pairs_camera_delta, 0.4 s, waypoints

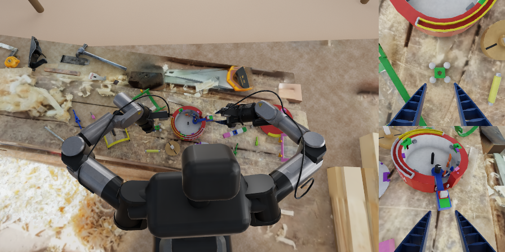R 148 -45 1295, -73 10 68, -1 -99 13, 40. L -186 -3 1268, 25 25 94, 17 94 -30, 44. Camera 1271, 1 -30 -95

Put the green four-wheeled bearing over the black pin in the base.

R: position x=+0 y=+0 z=+0 rotation rx=+0.0 ry=+0.1 rz=+0.1 grip=+1 | L: position x=+11 y=+10 z=+45 grip=+1
